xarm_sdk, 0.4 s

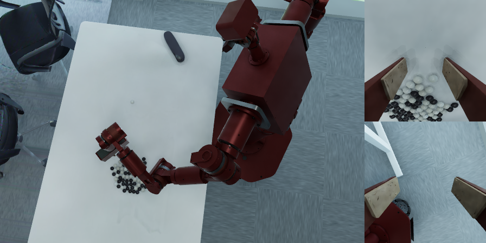R 425 -399 -266, 32 3 -95, -2 -100 -3, 74. L 599 513 22, 1 0 -100, -37 -93 -1, 49. Base. Camera 248 494 1371, 10 -19 -98, -88 -48 0
right.set_servo_cartesian([424.8, -398.6, -266.4, -178.1, -18.6, -1.6])
right.set_gripper_position(850)
left.set_servo_cartesian([598.7, 512.9, 22.2, -179.6, -0.3, -21.7])
left.set_gripper_position(565)
base.move(0.0, 0.0, 0.0)

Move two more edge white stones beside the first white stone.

right.set_servo_cartesian([424.9, -398.5, -266.4, -178.1, -18.7, -1.6])
left.set_servo_cartesian([591.0, 515.9, 17.9, -179.6, -0.1, -21.7])
left.set_gripper_position(555)
base.move(0.0, 0.0, 0.1)
